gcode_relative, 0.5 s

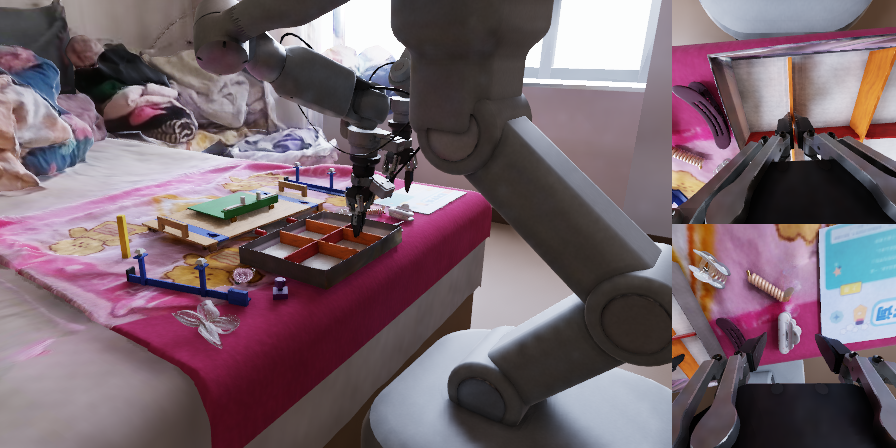R 278 -232 71, 0 0 -100, -12 -99 0, 69. L 241 4 30, 10 1 -99, -8 100 0, 4. Camera -461 948 466, 59 -73 -33, -78 -63 0

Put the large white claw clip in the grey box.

T1 G91 G1 X0.0 Y0.0 Z0.0 A0.0 B0.0 C0.0 S69.8
T2 G91 G1 X0.4 Y-0.8 Z-0.5 A0.3 B0.0 C0.0 S16.0
